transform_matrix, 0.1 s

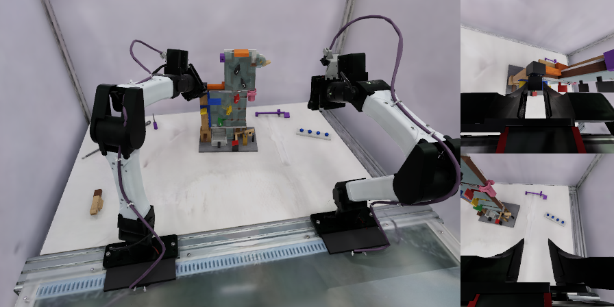R 288 -291 270, 90 4 -44, 4 -100 0, 54. L 468 82 257, 85 -36 -39, -11 -84 54, 31. Camera -472 137 727, 76 -14 -63, -17 -98 0
right matrix: 0.439 0.044 0.897 0.288 0.016 -0.999 0.041 -0.291 0.898 -0.004 -0.440 0.270; gripper: 0.054
left matrix: 0.520 -0.111 0.847 0.468 0.412 -0.836 -0.363 0.082 0.748 0.538 -0.388 0.257; gripper: 0.031

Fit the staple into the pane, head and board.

right matrix: 0.440 0.046 0.897 0.288 0.017 -0.999 0.043 -0.291 0.898 -0.004 -0.440 0.270
left matrix: 0.516 -0.125 0.847 0.473 0.402 -0.838 -0.369 0.081 0.756 0.531 -0.382 0.258; gripper: 0.000
